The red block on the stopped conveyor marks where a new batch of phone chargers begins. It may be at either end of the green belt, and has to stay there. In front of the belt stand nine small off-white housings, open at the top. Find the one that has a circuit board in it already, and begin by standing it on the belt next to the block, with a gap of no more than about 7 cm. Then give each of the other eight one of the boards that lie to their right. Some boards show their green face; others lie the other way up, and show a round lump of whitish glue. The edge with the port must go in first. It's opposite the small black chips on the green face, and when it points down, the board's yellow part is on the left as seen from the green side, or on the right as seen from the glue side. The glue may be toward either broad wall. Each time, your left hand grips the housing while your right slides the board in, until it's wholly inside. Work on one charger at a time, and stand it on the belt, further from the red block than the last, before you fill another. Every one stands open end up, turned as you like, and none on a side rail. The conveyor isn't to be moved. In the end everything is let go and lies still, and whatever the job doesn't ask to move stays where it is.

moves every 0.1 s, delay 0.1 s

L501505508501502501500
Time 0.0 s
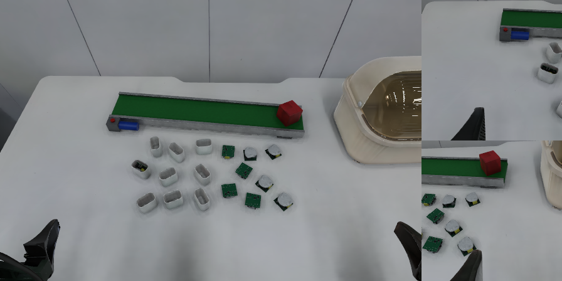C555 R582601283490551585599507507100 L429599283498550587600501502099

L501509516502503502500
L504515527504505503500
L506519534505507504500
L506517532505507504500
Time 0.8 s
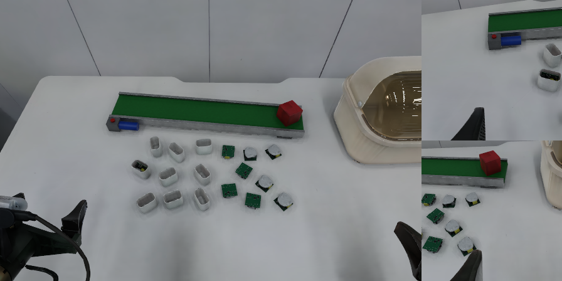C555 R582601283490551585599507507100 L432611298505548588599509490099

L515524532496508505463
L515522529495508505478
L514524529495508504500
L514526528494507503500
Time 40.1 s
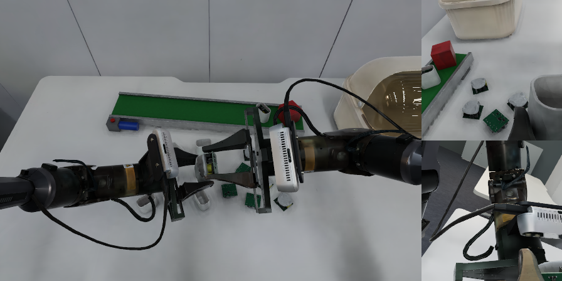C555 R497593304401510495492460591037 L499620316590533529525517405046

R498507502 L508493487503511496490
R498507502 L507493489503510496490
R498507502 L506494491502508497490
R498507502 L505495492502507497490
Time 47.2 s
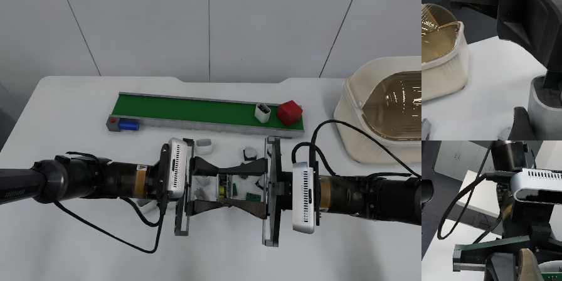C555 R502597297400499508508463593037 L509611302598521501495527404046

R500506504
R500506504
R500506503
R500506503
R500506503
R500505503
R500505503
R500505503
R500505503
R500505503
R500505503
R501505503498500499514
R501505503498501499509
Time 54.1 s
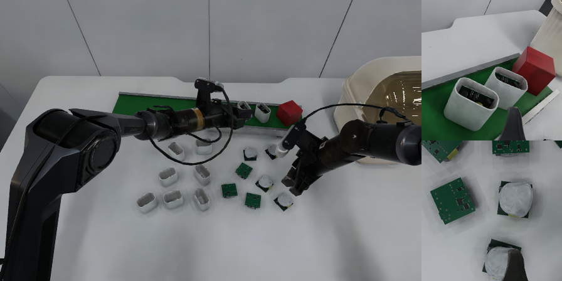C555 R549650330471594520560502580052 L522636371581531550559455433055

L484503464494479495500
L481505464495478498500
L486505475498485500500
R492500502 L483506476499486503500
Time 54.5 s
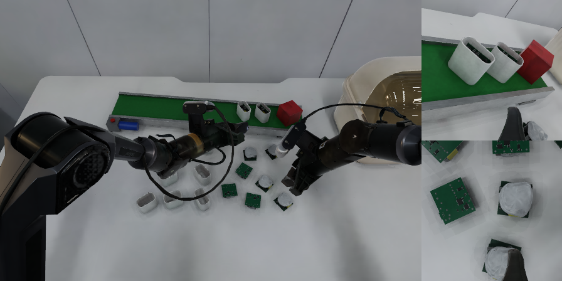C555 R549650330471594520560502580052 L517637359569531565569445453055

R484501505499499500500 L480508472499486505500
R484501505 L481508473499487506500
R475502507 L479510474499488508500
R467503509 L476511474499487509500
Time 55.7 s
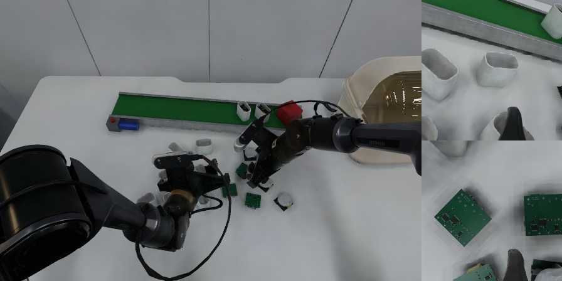C555 R528657336472594518561503579052 L494644334524545586594466492055

R496501503 L472510470498490516500
R496499503 L478508474498493514500
R496499502 L476509472497492515500
R497498502 L476510471497492516500
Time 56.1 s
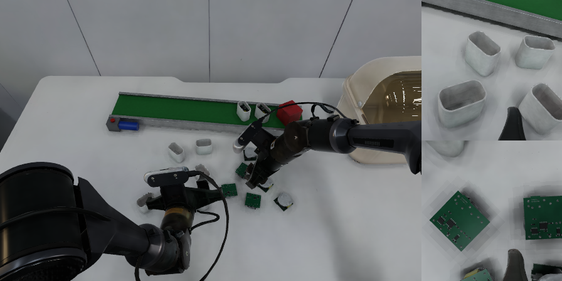C555 R528658337472594518561503579052 L487646326507549587598479504055

R497498502 L478509472497493515500
R497498502 L478511476496494514500
R497499502 L481512481496496513500
R497498502 L484513484497497512500
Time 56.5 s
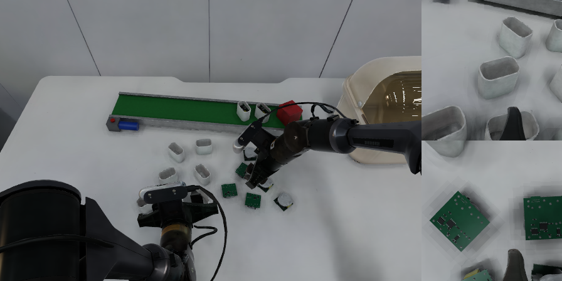C555 R528658337472594518561503579052 L481648318493552585599491514055

R497498502 L486512487497498510500
R497499501 L489510490498499508500
R498499501 L493509495498501506500
R498499501 L495510499499502505500
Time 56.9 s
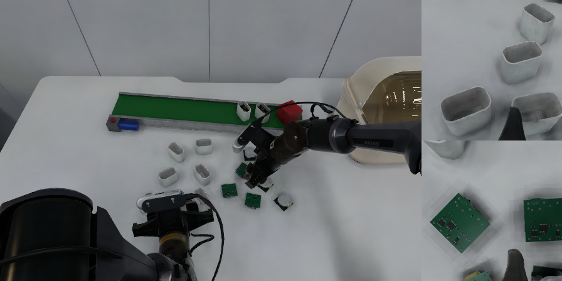C555 R527658337472594519561503579052 L478650314486553583598498518055

R498499501 L496511501499502504500
R498499501 L497512503499502504500
R498499501 L497512503499502503500
R498499501 L498509502499502502500
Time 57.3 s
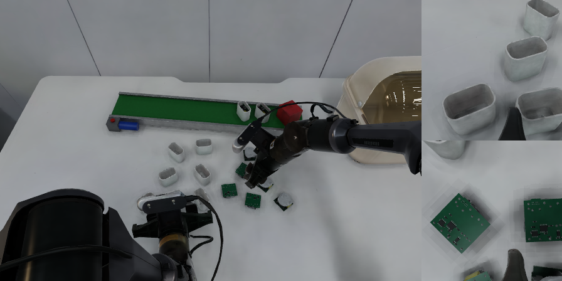C555 R527658337472594519561503579052 L477652315484553583598500518055

R498499501 L499507501499502502500
R498499501 L499505500499502502500
R498499501 L499505499499502503500
L499505499499502502500
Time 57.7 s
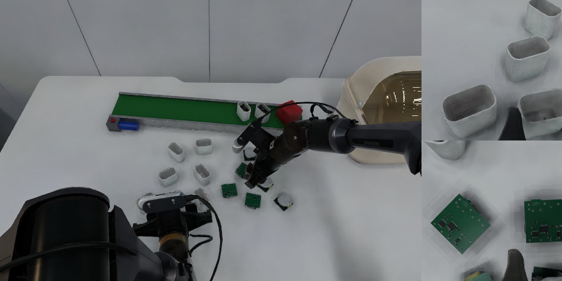C555 R527658337471594519561502580052 L477653315484553583598500518055

L499505499499503502500
L499505499499502502500
L499505499499502503500
L498505499499502503500
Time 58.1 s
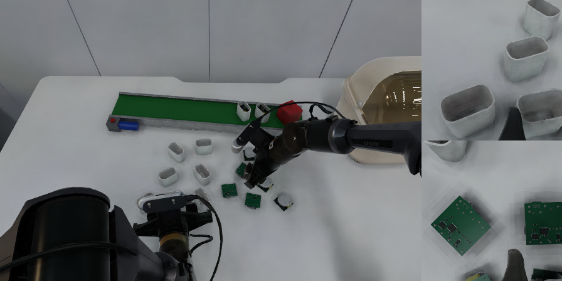C555 R527658337471594519560502580052 L477653315485553584598500518055

L498505499499502503500
L498504499499502503500
L498504499499502503500
L498505499499502503500
R499506502500499500500 L498513502498501503500
R498513504500498500500 L497521506498501504500
R496520505500497500500 L497529511498500503500
R494524506 L498533514498501502500
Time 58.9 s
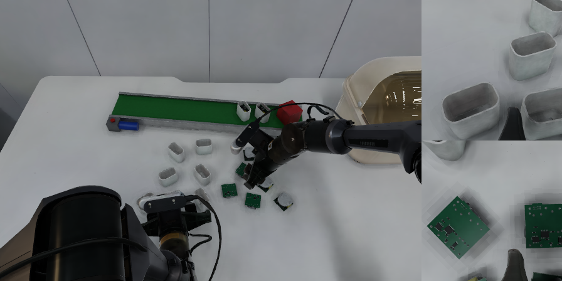C555 R526660338472594519559501581052 L476657317483553583598502519055

R495520506 L499529512
R496515505 L499524509498502501500
R497509504 L499516504
R498505502 L500511501
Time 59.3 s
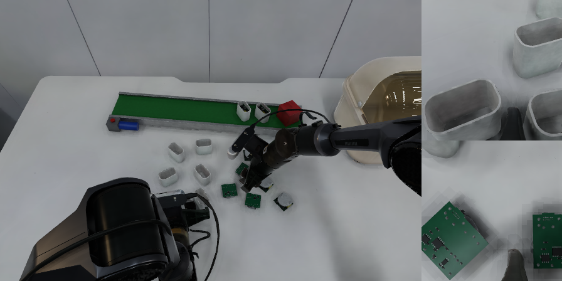C555 R525666339472594519557501582052 L475664321482553583598502520055

R499502501 L500508500
L500507499
R499501500499500501493 L500506499
R499501500499500501493 L499506498498501502500
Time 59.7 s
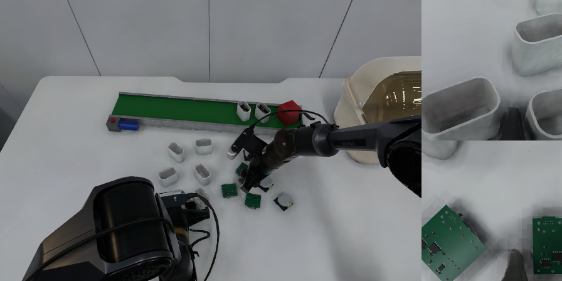C555 R525667340471594519558501582051 L475665321482553583598502520055

R500501500500500501495 L499505498498501502500
L499505498498501502500
L499506498498502502500
R502502499 L499506498498502502500
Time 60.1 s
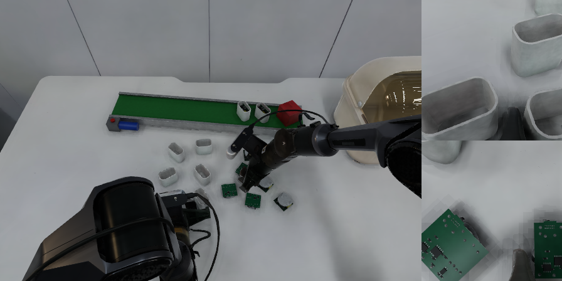C555 R524667340470593519557501582045 L475665321483553583598502520055

R502502499499501500460 L499506498498502502460
R502502499499501499460 L498505498498501502460
R502502498499500499463 L498506498498501502460
R502502498499500500463 L498506498498501502460
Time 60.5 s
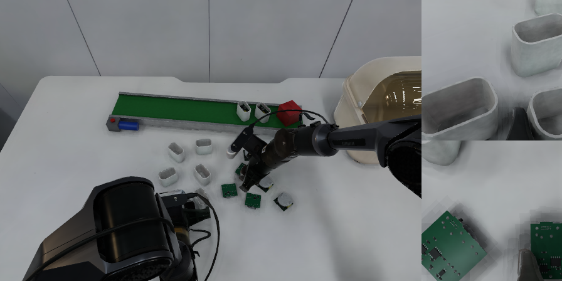C555 R524667340470593520558501582038 L475665321483553583598502520047

R502502498499500499463 L499506498498502502460
R502492498 L500496499498502502490
R501483499 L500487499
R501467497497502501490 L500469499498501502490
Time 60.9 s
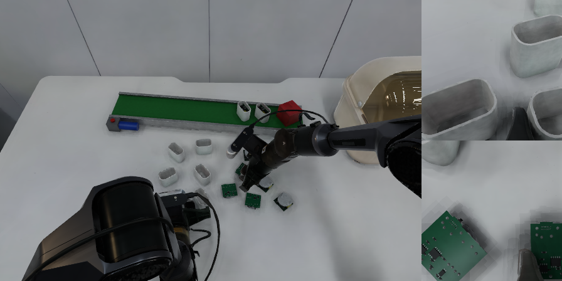C555 R524667340471594519558502581038 L476664322483553583598501519047

R499453497497504503490 L498456498
R497455494494510506490 L499459498499507505490
R497464491491514507490 L500468499500514508490
R496474488488517508490 L503482498501520511490
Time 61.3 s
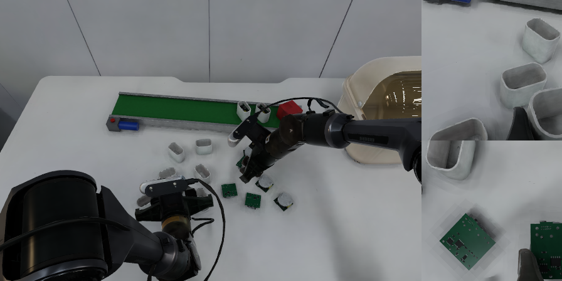C555 R524655339468593517563507577038 L477649323484552584598500518047

R495478486487518509490 L508490498502523511490
R494478486486518510490 L512496497502525511490
R493478487486518511490 L513499495502525510490
R493479486485518511490 L514500494502525510490
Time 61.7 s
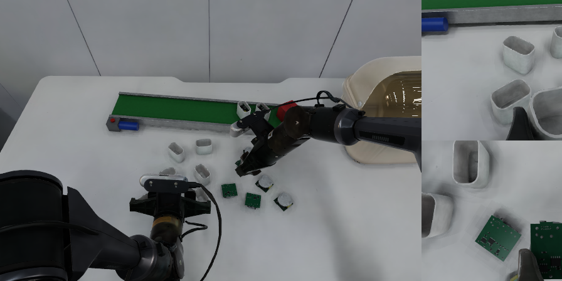C555 R521649334463592510575523562038 L479645322499548588599510496047

R494479487485518510490 L515501493502525509490
R494479486484517510490 L516501493502525508490
R494480485484517510490 L516501492502525508490
R493479485484517510490 L517501491502525507490
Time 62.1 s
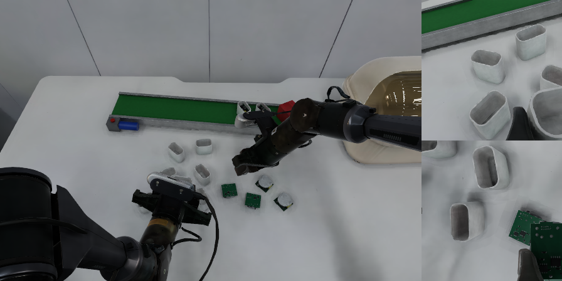C555 R519644330455589503582539541038 L484644321518547587594518471047

R493479485484516510490 L518501490502525507490
R494481484482515510490 L518501489502525506490
R495481482481515510490 L518500489502525506490
R495481482481515509490 L518500487502526505490
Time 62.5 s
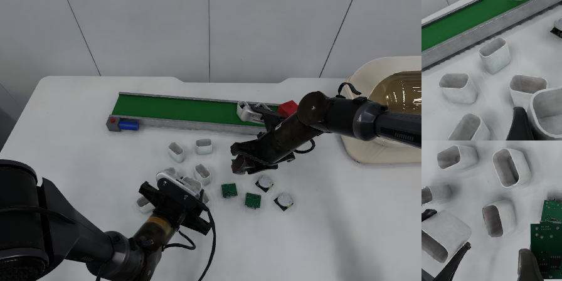C555 R516638327447585498583553518038 L490643320537545581583523449047

R494480482481514509490 L519501486502526505490
R494480482481514509490 L519502484502526505490
R494479482480513510490 L519503483502526504490
R493479482480513510490 L517503481502526504490
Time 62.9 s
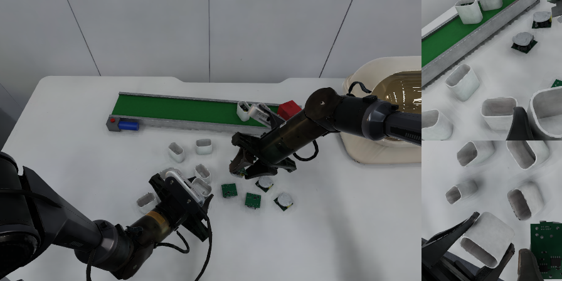C555 R514632323438578492579561493038 L496642318556544570566527430047

R493479482479512510490 L516503480502525504490
R493478482479512509490 L514503481502524503490
R493478482479511509490 L512503482502522503490
R494478482479510509490 L509503485502518502490
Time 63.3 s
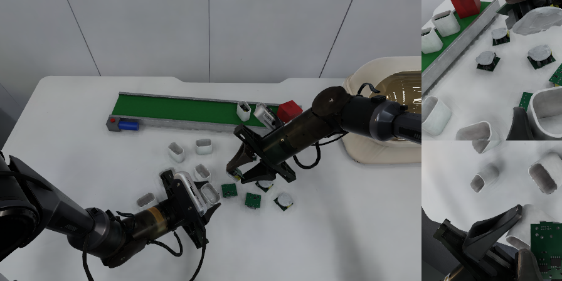C555 R512627319430570486570564468038 L501641313572543555546531417047

R494478482478510510490 L507503488502514502490
R494478482478509510490 L504504491501509502490
R493478482477509510490 L502504494500505502490
R492478482477508509490 L500505496499503501490
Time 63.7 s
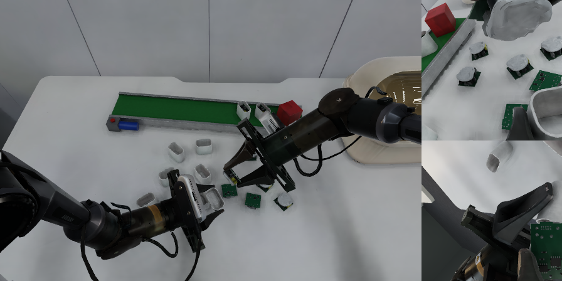C555 R510621314422560481559560446038 L504640310578542546534533412047

R492478482477508509490 L500505497
R490488482482505508490 L500505497
R489497483488503506490 L500505497
R489502484492501504490 L500504497
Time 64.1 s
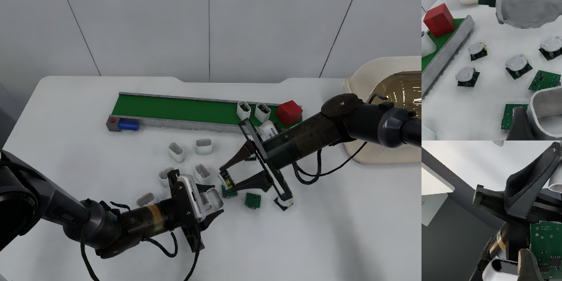C555 R507617311416549477549551429038 L503641310579542545534533412047

R490504486494500503490 L500504497
R492504490496500502490 L501504497
R494505492497500502490 L501504497
R494505492 L500504497
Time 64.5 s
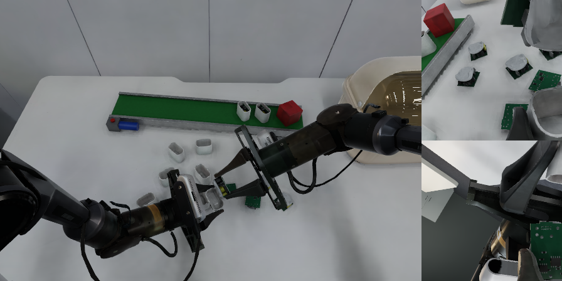C555 R504619308414546477546548426038 L503641311579542545534533412047

R494506492 L500504497
R494506491 L500505496
R495506492 L500505496
R496504493 L500504497
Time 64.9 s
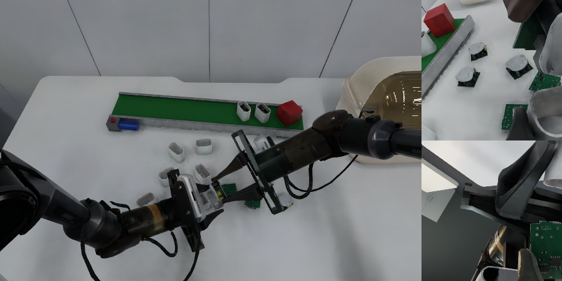C555 R503621306414546477546548425038 L503641311579542545534533412047

R498501494 L500505497
R498500495 L500505496
R499500495 L500504496
R499499495 L500505496
R499499495 L500505497
R499500495 L500504497
R499499495 L500505496
R499499495 L500505496
R499499495 L500505496
R499500495 L500505497
R499499495 L500505497
R499499495 L500505496
R499503496 L500505496
R499506496499499500490 L500505496
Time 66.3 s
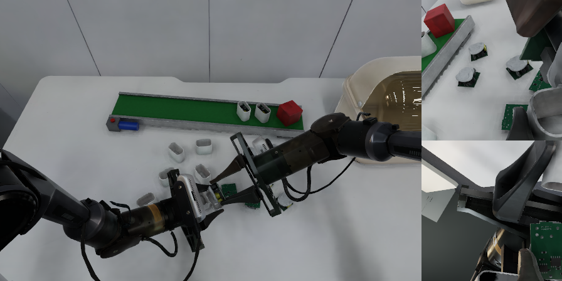C555 R502622306414545477546548425038 L503641311579542545534533412047

R499506496 L500505497
R499506497 L500505497
R499507497499499499490 L500504497
R498508496 L500503497
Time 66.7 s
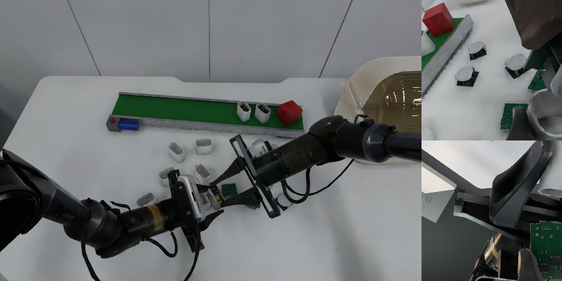C555 R502623306414546477546548425038 L503641310579542545533533411047

R498506496 L500503497
R499506496 L500502498
R499506496 L500502498
R499504497 L500502498
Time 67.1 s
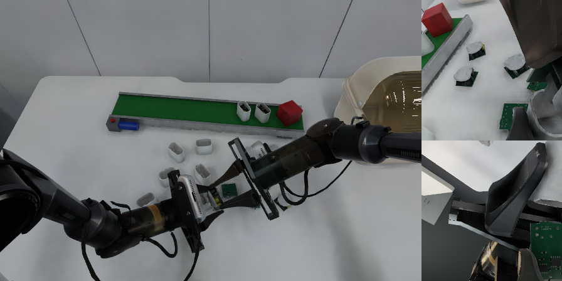C555 R502626306415547476547547425038 L504641310579542545533533411047

R499502497 L500502498
R499500497 L500502498
R499500497 L500502498
R500500497 L500502499
R500500497 L499502499
R499500497 L499502499
R499500497 L500502499
R500500497 L500502499
R499500497 L500502498
R499500496 L500502499
R500500497 L499502499
R500500497 L499502499
R500502495498500500490 L499502499
R501504493 L500502499
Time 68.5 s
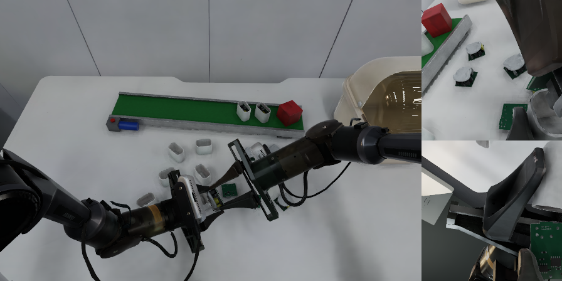C555 R502627305415547476547547425038 L504641310579542545533533411047

R501506494 L500502499
R501506496 L500502499
R500507497498500500490 L499502499
R501508498 L499502499
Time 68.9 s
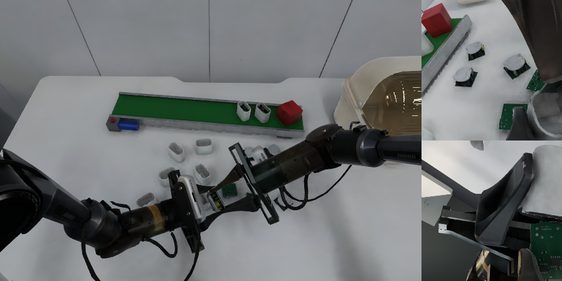C555 R502628304415547476547546425038 L504641310579542545533533411047

R500507500492501497490 L500502499
R499506502488502495490 L500502499
R500503503489502496490 L500502499
R500502502490501496490
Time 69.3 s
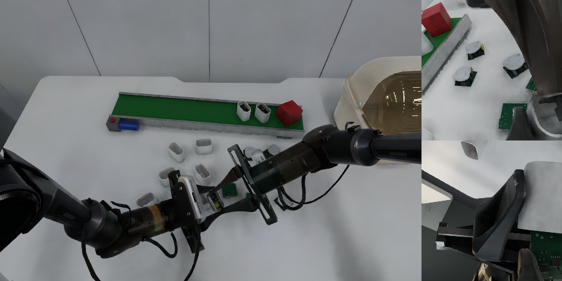C555 R502631305416548475546539420038 L504641310579542544532532411047

R499502503491500497490
R499501502492500498490
R500499500495499499490
R501498498497498500490
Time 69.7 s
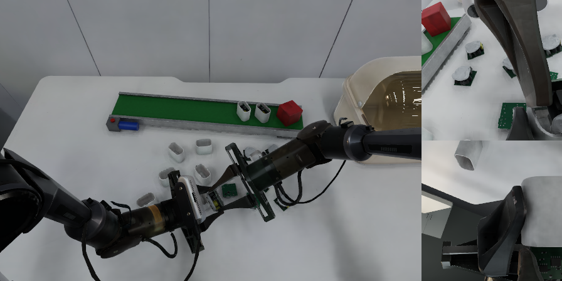C555 R502633307417550473546531416038 L504642310579543544532532411047

R501497497
R501497497
R501497498
R501497498
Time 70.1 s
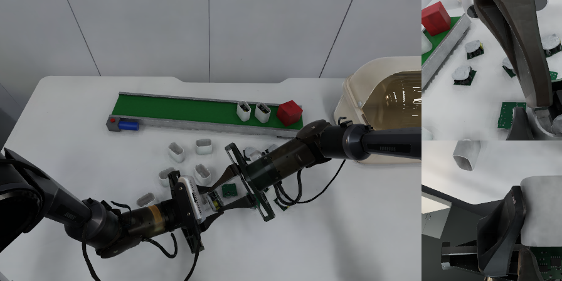C555 R501633307418550472546530416038 L504642310579543544532532411047

R501498498
R501498497
R500498497
R501497498
R501497498
R501497498
R500497498
R500497498499499501514
R500498498499499501509
R506491498499499501506 L503500508497499499490
R511483498 L507500516494498497490
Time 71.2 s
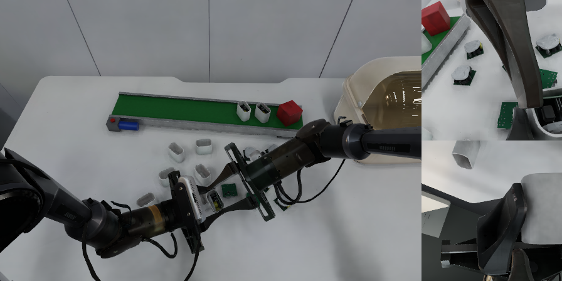C555 R501632306418549472547530417046 L504642310579543544532532411047

R519481502500499498500 L510500528490497495490
R525481505501499495500 L511500536487496494490
R525485507502498493500 L510501535487497494490
R524497512502497491500 L507502537487497496490
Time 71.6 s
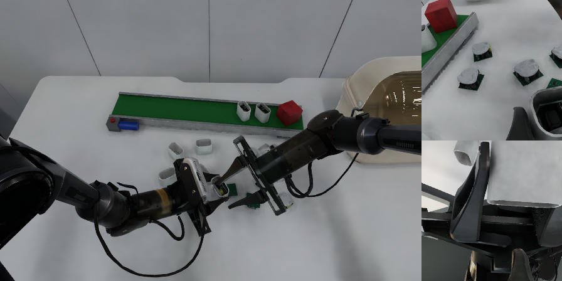C555 R507628308419552472548529417046 L507642319580542542536522409047

R523507516503497488500 L505502539488496497490
R523515519503497486500 L504502542488496498490
R517513512501498490500 L502502528492497498490
R517515512501498489506 L501502529493497499490
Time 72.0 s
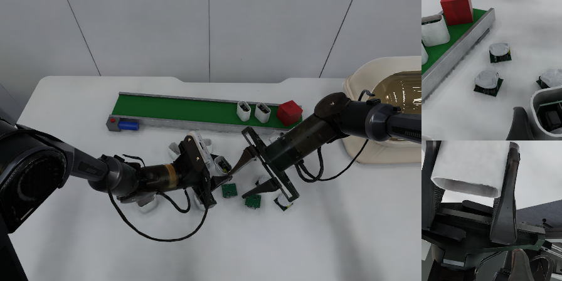C555 R514629314427562472553526419046 L509642332580544540540508409047

R518516514501497488506 L500502534493496500490
R521519518502497486500 L501501542492495500490
R517515512501498489500 L499500531494496500490
R517514512501498489500 L499500531494496501490
